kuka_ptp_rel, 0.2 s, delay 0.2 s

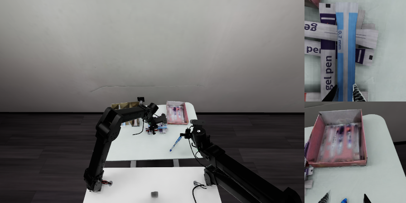R joints 26 45 13 -3 20 23, 262 -246 149, 82 1 -57, -8 -99 -13, 35. L joints -39 125 90 -37 12 44, 340 -27 48, 1 -33 -95, -100 -9 2, 17. Camera -87 -9 863, 64 0 -77, -4 -100 -3

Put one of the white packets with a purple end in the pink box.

R: PTP_REL {A1 1.77, A2 15.97, A3 13.29, A4 -7.01, A5 -2.55, A6 2.76}
R: GRIP(34.0)
L: PTP_REL {A1 4.62, A2 -6.24, A3 -3.89, A4 -0.52, A5 -2.87, A6 -10.96}
L: GRIP(3.0)
